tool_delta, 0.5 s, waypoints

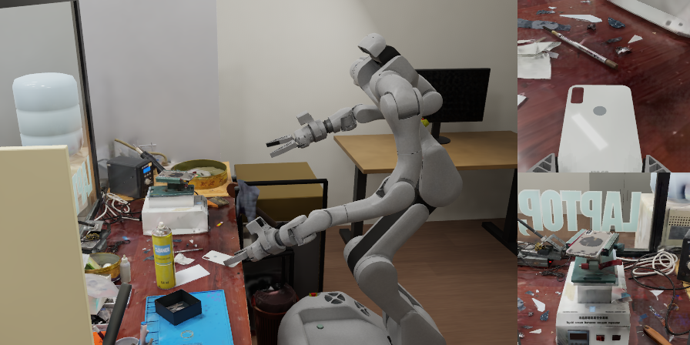R 49 630 2001, -93 37 -9, -11 -2 99, 119. L -96 932 1636, -70 57 43, 52 0 85, 60. Camera 949, 0 34 94, 100 0 0

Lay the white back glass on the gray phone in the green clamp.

R500500500500500500499 L678535450508499494496
